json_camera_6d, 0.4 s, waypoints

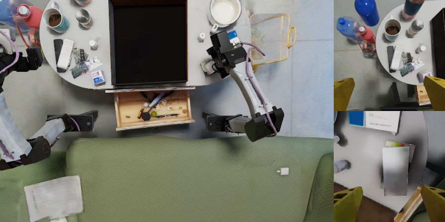R 227 -218 995, 7 -19 98, 53 84 12, 83. L -480 -195 748, -6 -55 83, 100 -1 7, 94. Camera 1101, 7 8 -99
{"right": {"position": [0.227, -0.218, 0.995], "rotation": [0.845, -0.511, -0.157, 0.530, 0.839, 0.124], "gripper": 0.083}, "left": {"position": [-0.480, -0.195, 0.748], "rotation": [0.033, -0.832, -0.554, 0.998, -0.006, 0.068], "gripper": 0.094}}

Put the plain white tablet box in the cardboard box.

{"right": {"position": [0.231, -0.219, 1.058], "rotation": [0.843, -0.516, -0.153, 0.532, 0.841, 0.099], "gripper": 0.082}, "left": {"position": [-0.480, -0.195, 0.748], "rotation": [0.033, -0.832, -0.554, 0.998, -0.005, 0.068], "gripper": 0.094}}
